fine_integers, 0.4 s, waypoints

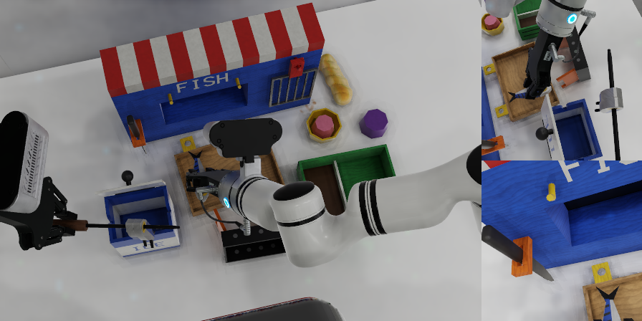R 410 70 77, 49 31 -82, 2 -94 -34, 22. L 330 255 230, -9 -37 -93, -97 24 -1, 14. Camera 99 70 1032, 32 -6 -95, -19 -98 0
40984,7045,7708,-27035,991,-7099,2169,32964,25492,22958,17391,-22200,3467,1357

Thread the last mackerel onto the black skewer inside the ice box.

38883,6375,10229,-21926,6361,-7224,1050,32966,25474,22959,17365,-22220,3461,0
